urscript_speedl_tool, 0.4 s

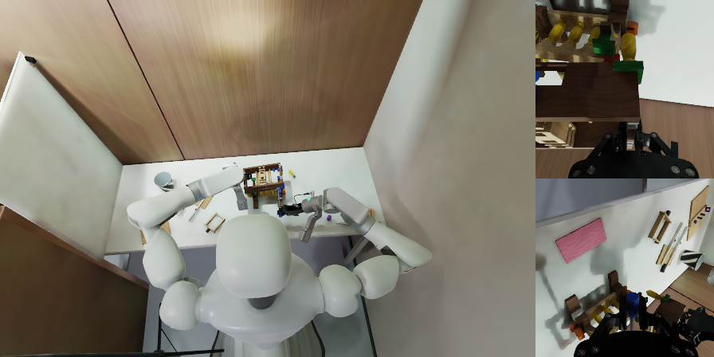R 31 1116 508, -71 69 12, -70 -71 -5, 13. L -135 1113 686, 9 86 50, -99 15 -7, 8. Camera 1298, -2 85 52, 100 3 0

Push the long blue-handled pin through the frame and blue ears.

speedl(in_tool([0.066, -0.003, -0.010, 0.00, 0.00, 0.01]), a=5) # right
rq_move(255) # right
speedl(in_tool([0.000, 0.000, 0.000, 0.00, 0.00, 0.00]), a=5) # left
rq_move(255) # left
